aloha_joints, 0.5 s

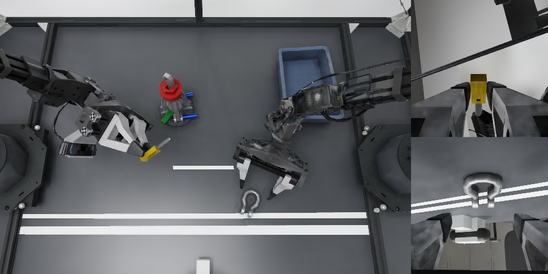R joints -18 15 41 63 52 50, -54 -122 46, -66 27 -70, -40 -92 2, 57. L joints 33 18 50 -107 97 -85, -6 104 201, -68 -69 22, 18 -45 -87, 15. Camera -130 -14 704, 29 1 -96, 0 -100 -1
[0.569, 0.317, 0.880, -1.861, 1.701, -1.476, 0.26, -0.307, 0.267, 0.709, 1.107, 0.913, 0.869, 1.00]

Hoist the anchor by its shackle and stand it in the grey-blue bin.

[0.654, 0.354, 1.036, -2.094, 1.750, -1.618, 0.00, -0.307, 0.267, 0.709, 1.107, 0.913, 0.869, 1.00]
